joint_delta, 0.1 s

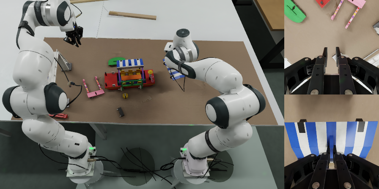R joints 14 -1 0 -121 -9 125 -91, 545 -258 152, 13 -9 -99, 93 35 9, 9. L joints -13 1 9 -89 1 90 121, 558 374 340, -1 0 -100, -84 54 0, 20. Camera -189 -7 1126, 46 -1 -89, 0 -100 2

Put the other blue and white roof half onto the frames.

R522429524504460454430492 L500500500500500500500499
